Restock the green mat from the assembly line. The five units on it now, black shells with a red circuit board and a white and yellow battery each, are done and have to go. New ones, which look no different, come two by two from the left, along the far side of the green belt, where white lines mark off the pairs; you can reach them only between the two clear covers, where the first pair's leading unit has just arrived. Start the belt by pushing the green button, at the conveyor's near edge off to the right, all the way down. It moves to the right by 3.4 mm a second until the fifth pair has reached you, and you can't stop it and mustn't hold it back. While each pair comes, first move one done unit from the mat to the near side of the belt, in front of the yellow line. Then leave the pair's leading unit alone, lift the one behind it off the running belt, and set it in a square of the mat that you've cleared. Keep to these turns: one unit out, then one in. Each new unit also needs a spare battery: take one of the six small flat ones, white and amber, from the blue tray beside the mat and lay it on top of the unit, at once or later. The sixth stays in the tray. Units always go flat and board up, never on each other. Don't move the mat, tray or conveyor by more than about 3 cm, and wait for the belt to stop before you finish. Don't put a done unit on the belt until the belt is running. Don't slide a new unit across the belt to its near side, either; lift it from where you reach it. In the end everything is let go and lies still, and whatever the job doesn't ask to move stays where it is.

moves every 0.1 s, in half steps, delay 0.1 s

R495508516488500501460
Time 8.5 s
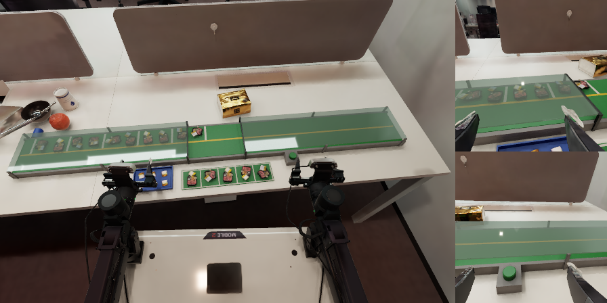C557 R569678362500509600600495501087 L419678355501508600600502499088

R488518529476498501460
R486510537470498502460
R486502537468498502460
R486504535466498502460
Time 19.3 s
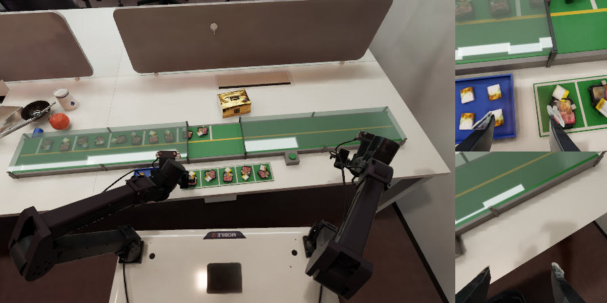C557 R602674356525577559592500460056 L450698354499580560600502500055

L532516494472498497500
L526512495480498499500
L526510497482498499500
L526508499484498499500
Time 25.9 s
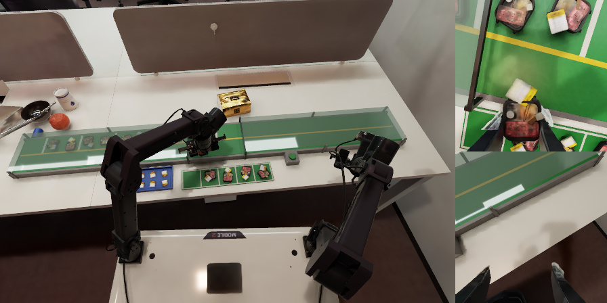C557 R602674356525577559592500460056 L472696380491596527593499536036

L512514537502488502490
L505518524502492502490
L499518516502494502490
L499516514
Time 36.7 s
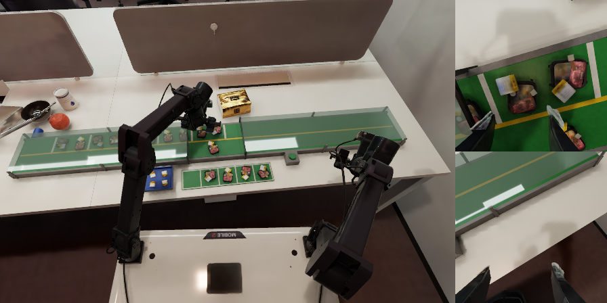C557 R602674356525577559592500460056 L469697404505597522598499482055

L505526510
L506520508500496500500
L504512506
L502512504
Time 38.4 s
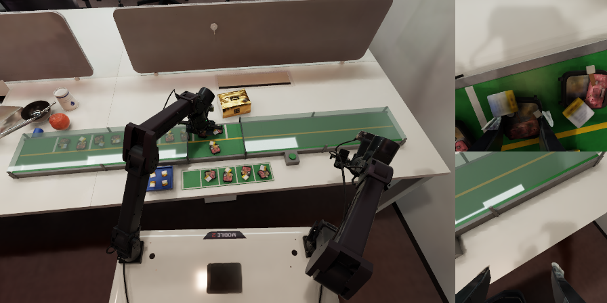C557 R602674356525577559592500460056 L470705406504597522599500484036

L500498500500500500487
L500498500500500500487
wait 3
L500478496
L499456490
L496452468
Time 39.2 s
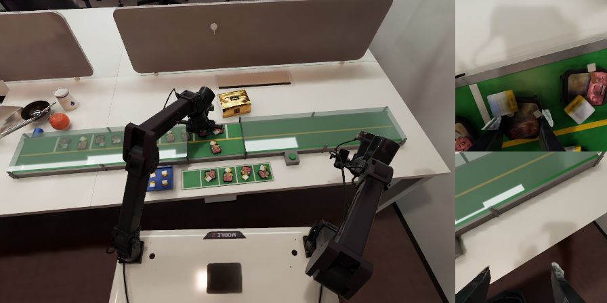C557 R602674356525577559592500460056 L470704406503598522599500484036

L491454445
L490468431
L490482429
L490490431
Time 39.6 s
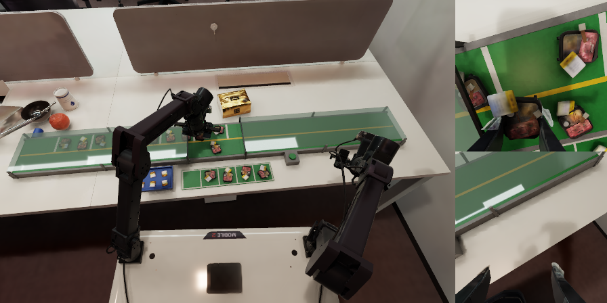C557 R602674356525577559592500460056 L468697393503598521599500484036

L492490431
L491490433
L491492433
L490492431
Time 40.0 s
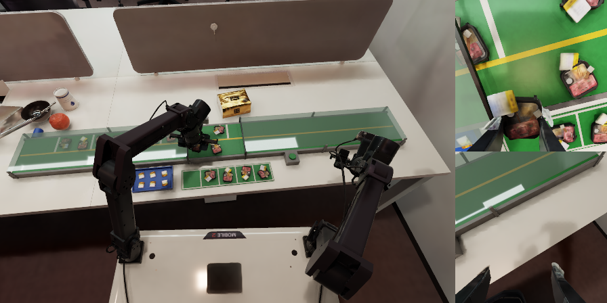C557 R602674356525577559592500460056 L466696380503598521599500484036

L490492431
L490494431
L490498431
L489512433
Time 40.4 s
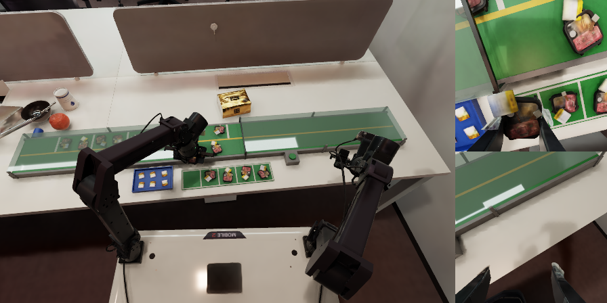C557 R602674356525577559592500460056 L464695366503598522599500484036

L489526437
L492542460
L497546482
L500542494
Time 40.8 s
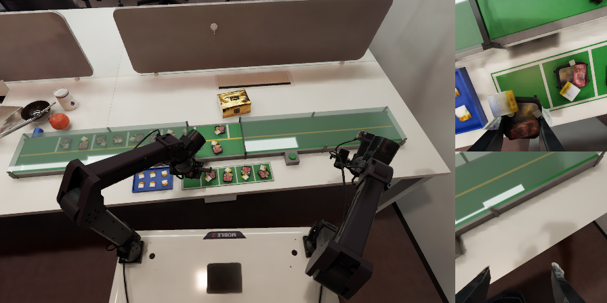C557 R602674356525577559592500460056 L462700355503598521599500484036

L502534500
L502530502
L502526504
L500522502
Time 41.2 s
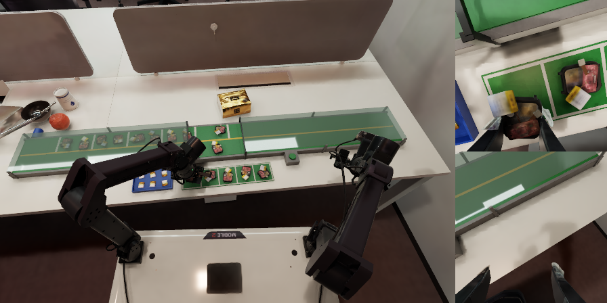C557 R602674356525577559592500460056 L462707355504597522599500484036

L500518502
L498516502
L498518502
L498518500
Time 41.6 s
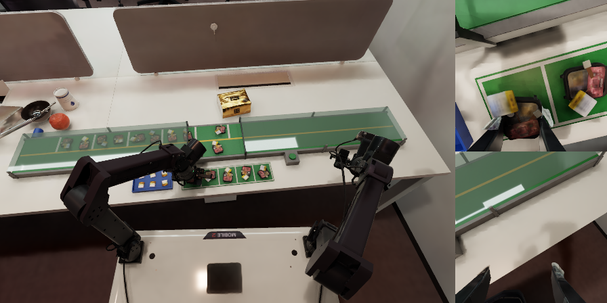C557 R602674356525577559592500460056 L462710355504597523599500484036

L500518500
L500510502
L498506502
L498504500
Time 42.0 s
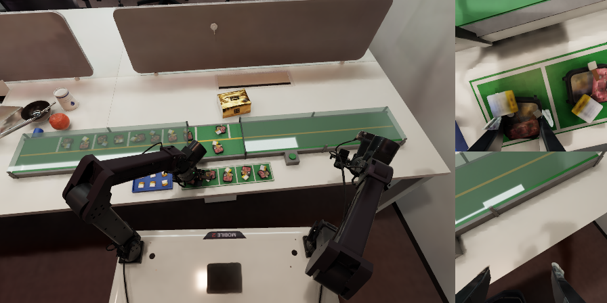C557 R602674356525577559592500460056 L462711355504597523599500484036

L498504500
L496504500
L496504500
hold
hold
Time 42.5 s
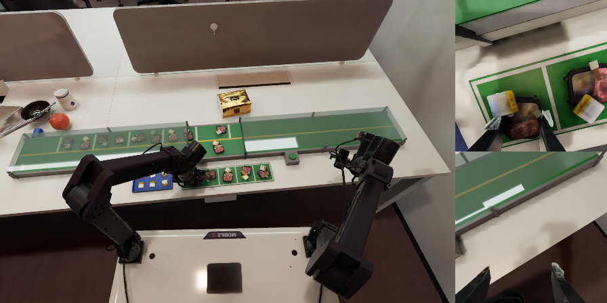C557 R602674356525577559592500460056 L462712355504597523599500484036

hold
L500500500498500500517
L500500500498500500517
L500498500498500500512
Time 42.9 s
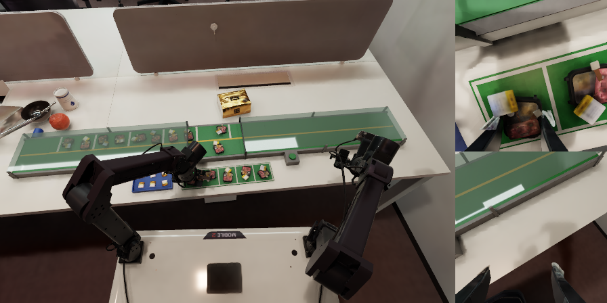C557 R602674356525577559592500460056 L462712355504597523599500484050

hold
hold
hold
hold
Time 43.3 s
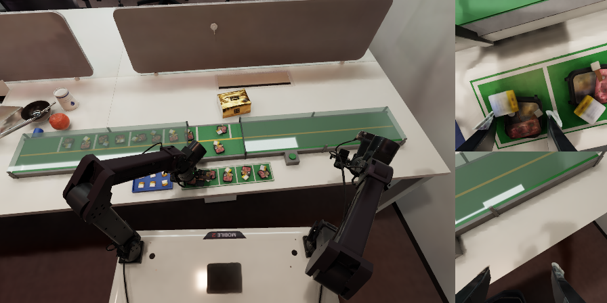C557 R602674356525577559592500460056 L462712355504597522599500484051

hold
L494480498500498500500
L486458497502496500500
L460458494504482500500
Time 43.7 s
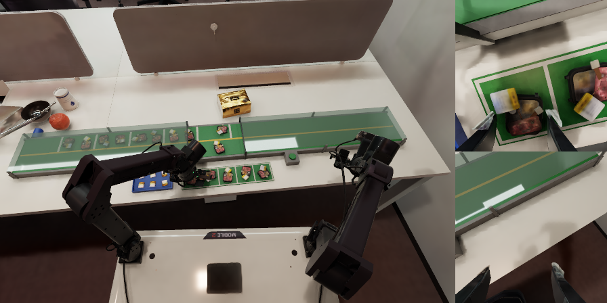C557 R602674356525577559592500460056 L462710355503598522599500485051

L436472491506470500500
L423492486506462502500
L431500488506462502500
L450502493504470500500
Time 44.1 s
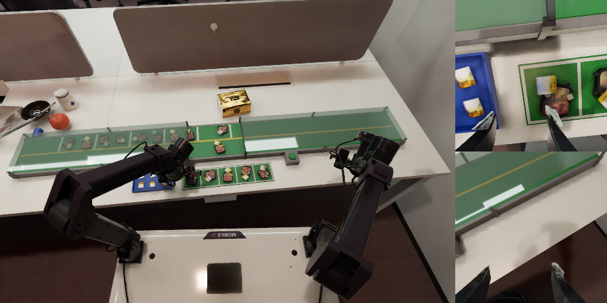C557 R602674356525577559592500460056 L449705353499597526600500505051

L458502496504476500500
L462502496504480502500
L466500496504484502500
L472500497504486502500
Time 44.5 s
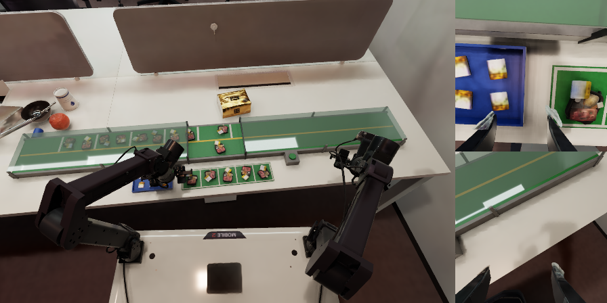C557 R602674356525577559592500460056 L443705352496596526599500516051

L476502497504488502500
L478502497502490502500
L480500499502492502500
L480500499504492502500
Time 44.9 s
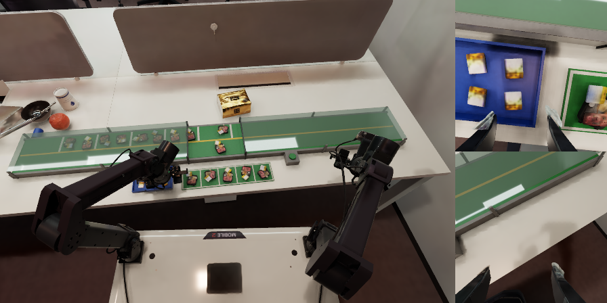C557 R602674356525577559592500460056 L440706351494596527597500522051

L480502497502494502500
L484502499
L492500502
hold
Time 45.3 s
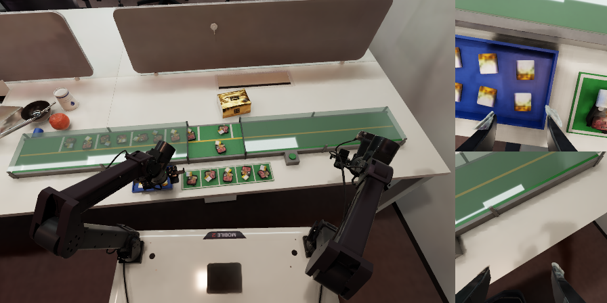C557 R602674356525577559592500460056 L437706351493596527597500526051

hold
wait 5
L498512504502500500482
L498520506502500500482
L498522506500500500489
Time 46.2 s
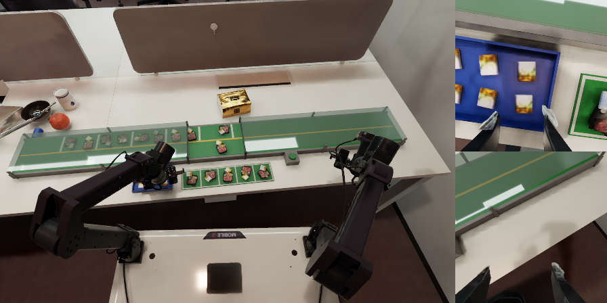C557 R602674356525577559592500460056 L436707351493596528597500526040

L500518508
L500512504
L502512502
L502516500
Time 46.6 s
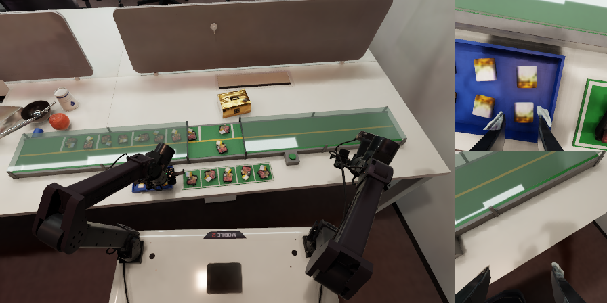C557 R602674356525577559592500460056 L436710352492596529597500526033

L502518500
L502516500
L502508502
L502504502
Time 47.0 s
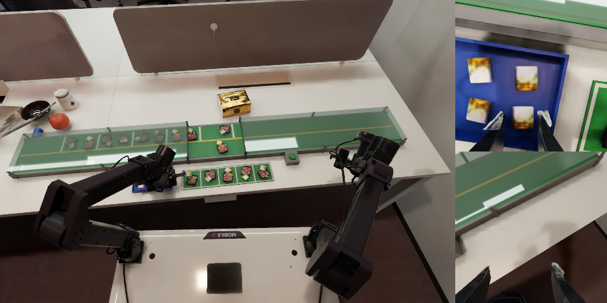C557 R602674356525577559592500460056 L436713352492596528597500526033

hold
hold
hold
L500502500500500500466
L500502500500500500466
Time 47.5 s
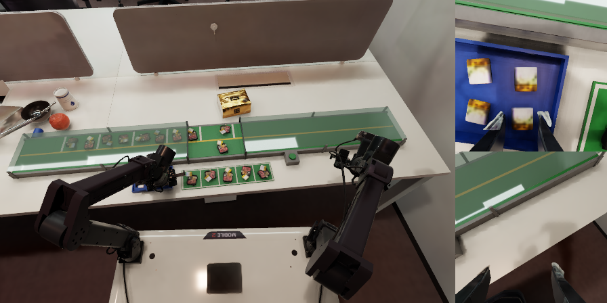C557 R602674356525577559592500460056 L436713352493595529597500526026

L498502496498500500481
L498502496498500500482
L498502496498500500482
L498502498500500500482
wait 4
L504488498
L508472498
L534464500500506500490
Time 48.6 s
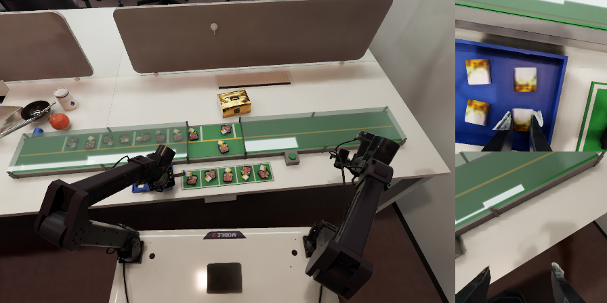C557 R602674356525577559592500460056 L436712352493596528597500526019

L560460509504510500490
L574470510502512498490
L572478508502512498490
L548486509504506498490
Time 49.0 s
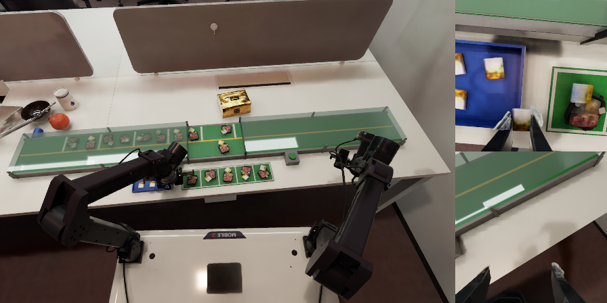C557 R602674356525577559592500460056 L447707352495596527598501518019

L542488508504506498490
L544490510504506500490
L548488511504508498490
L540492510
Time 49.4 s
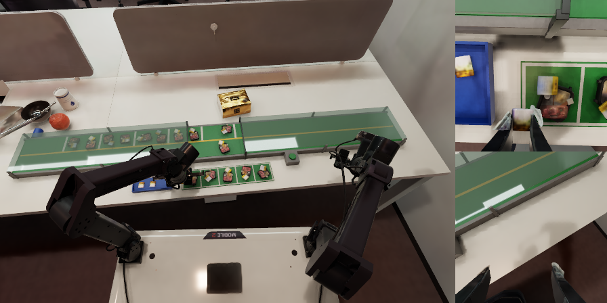C557 R602674356525577559592500460056 L456706352496596528599501511018

L532496510
L528498507
L526496509504500498490
L521494511506500496490
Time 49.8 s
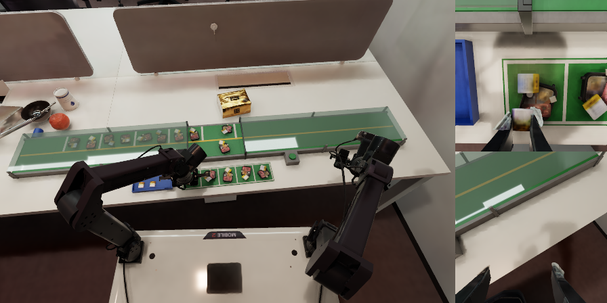C557 R602674356525577559592500460056 L459708352496596527599502510018

L515498511506500496490
L511502511506500496490
L510508509
L510504507
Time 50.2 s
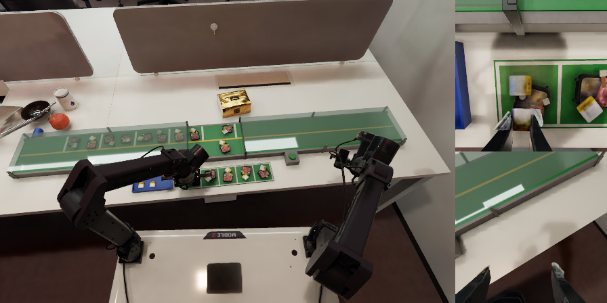C557 R602674356525577559592500460056 L461709353496596528599501510018

L510498509
L508496508
L508496508
L508496506
L510496507
L508496506
